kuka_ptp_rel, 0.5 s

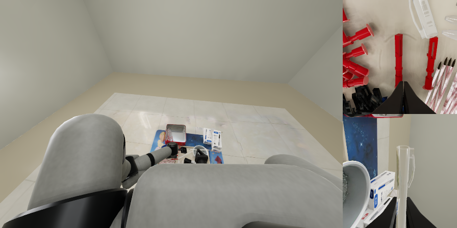R joints 41 33 -26 -113 -81 29 15, 355 -127 148, 95 -1 -30, 30 0 95, 9. L joints -6 17 -54 -77 -48 45 -51, 372 57 19, -1 0 -100, -100 -4 1, 1. Torso joints 560. Base. Camera 66 61 808, 70 0 -71, 1 -100 0

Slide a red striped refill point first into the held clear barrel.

R: GRIP(3.5)
L: PTP_REL {A1 0.00, A2 -0.69, A3 0.56, A4 1.01, A5 -0.03, A6 -0.57, A7 0.02}
L: GRIP(1.3)
